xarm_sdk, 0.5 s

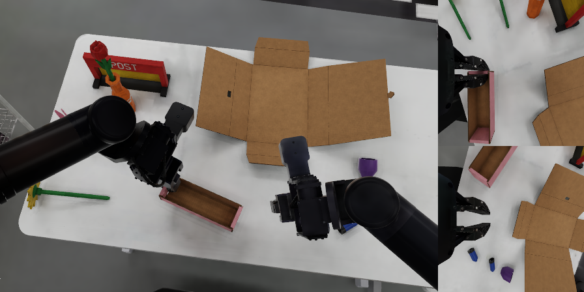R 356 -107 76, 24 0 -97, 26 -96 7, 24. L 372 179 59, 0 0 -100, -30 -95 0, 8. Camera 141 28 926, 37 4 -93, 12 -99 0
right.set_servo_cartesian([355.9, -106.5, 75.7, 176.1, -13.6, 16.3])
right.set_gripper_position(204)
left.set_servo_cartesian([372.0, 179.2, 59.5, -180.0, 0.2, -17.6])
left.set_gripper_position(72)

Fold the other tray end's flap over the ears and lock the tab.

right.set_servo_cartesian([372.6, -154.6, 83.2, 168.5, -22.0, 37.3])
right.set_gripper_position(206)
left.set_servo_cartesian([390.0, 166.1, 80.0, -180.1, 0.2, -37.9])
left.set_gripper_position(0)
